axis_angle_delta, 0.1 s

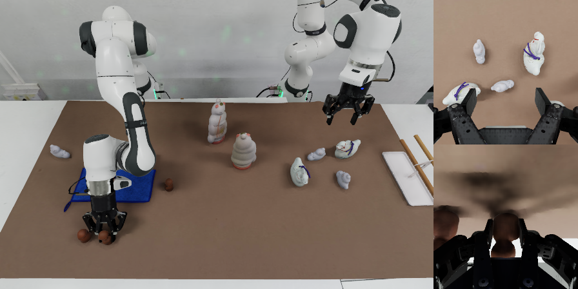R 793 -391 19, 66 0 -75, 0 100 0, 38. L 492 395 261, 25 0 -97, -1 -100 0, 79. Camera 1036 -40 875, -59 2 -80, 1 100 2

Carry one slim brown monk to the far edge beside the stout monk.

right gripper: 0.6
left position: 0.0 0.0 0.0; gripper: 7.9
